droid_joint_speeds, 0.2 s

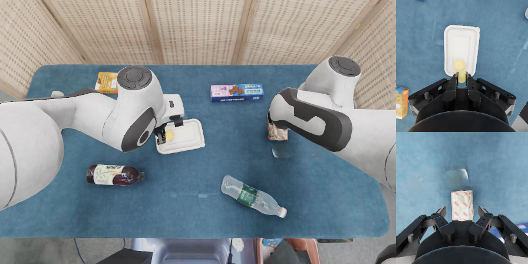R joints -4 30 1 -112 0 142 133, 617 -285 65, -1 0 -100, 2 100 0, 85. L joints 11 17 -20 -132 11 148 5, 518 152 86, 0 0 -100, -93 -36 0, 17. Camera 287 1 760, 35 3 -94, 12 -99 1

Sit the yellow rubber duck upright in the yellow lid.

[0.00, 0.00, 0.00, 0.00, 0.00, 0.00, 0.00, 0.00, -0.03, 0.12, 0.04, 0.10, 0.06, 0.02, -0.03, 1.00]
